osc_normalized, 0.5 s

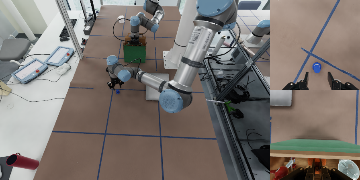R 422 -9 114, 0 1 -100, 100 -1 0, 13. L 558 420 67, 0 0 -100, -89 -46 0, 55. Camera 378 1109 1013, 2 -58 -82, -100 -4 -1

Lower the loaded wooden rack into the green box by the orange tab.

[0.001, 0.002, -0.032, 0.000, 0.000, 0.000, 1.00, 0.000, 0.000, 0.000, 0.000, 0.000, 0.000, -0.25]
